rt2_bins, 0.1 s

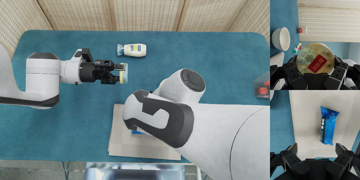R 350 -38 102, -1 30 -95, -100 0 0, 85. L 478 50 212, 0 -100 0, 1 0 100, 73. Camera 153 -6 775, 42 1 -91, 4 -100 0

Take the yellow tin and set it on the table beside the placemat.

0 134 130 133 142 128 128 1 128 128 128 128 128 128 154
